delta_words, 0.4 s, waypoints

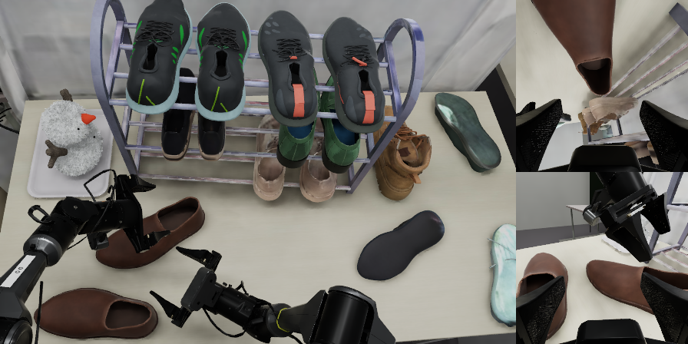R -106 922 207, -85 22 47, 47 -8 88, 97. L -147 897 336, 56 74 37, -36 -19 91, 100. Camera 1046, 8 90 44, 100 -9 0

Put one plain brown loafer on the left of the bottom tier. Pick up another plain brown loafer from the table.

R left 35 down 4 near 62 tipnear 3 ccw 16 tipright 1 open 1 L left 4 down 43 near 3 tipnear 11 ccw 12 tipright 4
